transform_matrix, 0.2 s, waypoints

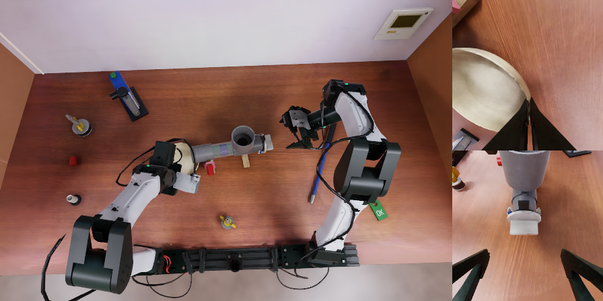R 380 -190 125, -6 71 -70, 99 13 5, 91. L 268 196 28, 22 -4 -98, -94 26 -22, 5. Camera 37 15 903, 35 0 -94, -4 -100 -1
right matrix: -0.125 0.991 -0.055 0.380 0.690 0.127 0.713 -0.190 0.713 0.051 -0.699 0.125; gripper: 0.091
left matrix: -0.259 -0.941 0.217 0.268 -0.966 0.257 -0.040 0.196 -0.019 -0.220 -0.975 0.028; gripper: 0.005

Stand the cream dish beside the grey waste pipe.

right matrix: -0.128 0.989 -0.072 0.377 0.682 0.140 0.717 -0.186 0.720 0.043 -0.693 0.121
left matrix: -0.259 -0.940 0.224 0.275 -0.966 0.253 -0.057 0.188 -0.003 -0.231 -0.973 0.029; gripper: 0.000
